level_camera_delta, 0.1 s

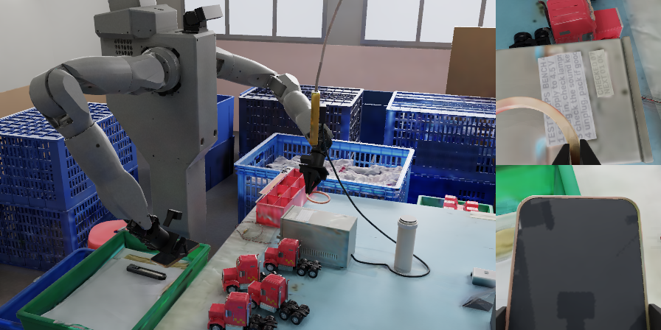R -232 827 1466, 39 73 56, 83 -2 -56, 79. L 221 738 1746, -29 74 -61, -88 5 48, 6. Camera 962, 0 34 94, 100 0 0

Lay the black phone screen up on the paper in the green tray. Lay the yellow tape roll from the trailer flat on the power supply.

R406527441498488505459 L503516466494510493498
